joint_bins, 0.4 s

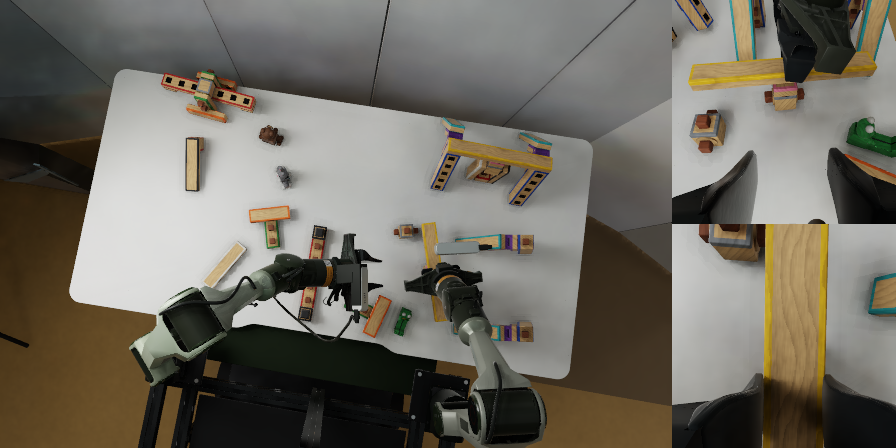R joints 13 95 -34 -2 17 -2, 275 -240 76, 25 7 -97, 30 -95 0, 31. L joints -49 115 -54 54 -32 -32, 249 -109 109, 17 -81 -56, -98 -21 1, 46. Camera 210 -23 1295, 11 2 -99, 18 -98 0

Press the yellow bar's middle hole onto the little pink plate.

128 131 129 128 125 129 0 128 128 128 128 128 128 117
